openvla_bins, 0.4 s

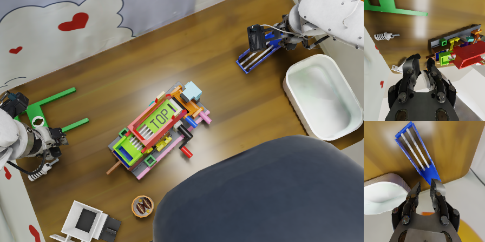R 288 -242 998, -6 2 100, -14 -99 1, 24. L -296 54 837, 21 9 97, 83 -55 -13, 16. Camera 1030, 0 -21 -98

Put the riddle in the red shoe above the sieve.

143 125 143 131 143 77 62 129 128 128 128 128 128 34
